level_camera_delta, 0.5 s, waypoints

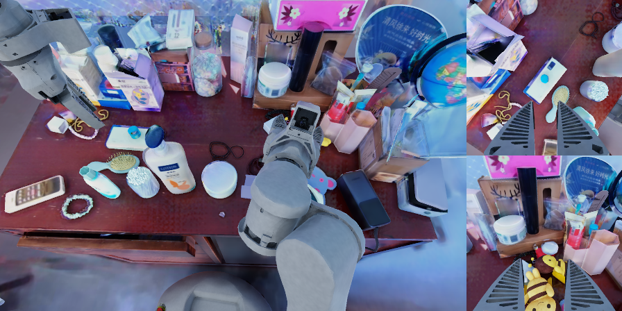R 152 467 335, 32 55 77, 92 1 -39, 82. L -318 417 330, 7 100 5, 55 0 -84, 45. Base. Camera 567, -1 88 48, 100 1 0

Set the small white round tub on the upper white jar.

R514513536499531503471 L500500500500500499501 B500500500
